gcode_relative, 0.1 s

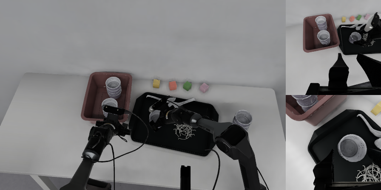R 379 71 60, 38 38 -85, 70 -71 -1, 99. L 256 243 207, 64 -16 -75, -24 -97 0, 50. Camera -322 98 1237, 58 4 -81, 7 -100 0

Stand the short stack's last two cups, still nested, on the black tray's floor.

T1 G91 G1 X-5.2 Y-5.1 Z12.2 A0.0 B-0.4 C0.2 S99.3
T2 G91 G1 X0.0 Y0.0 Z0.0 A0.0 B0.0 C0.0 S50.2
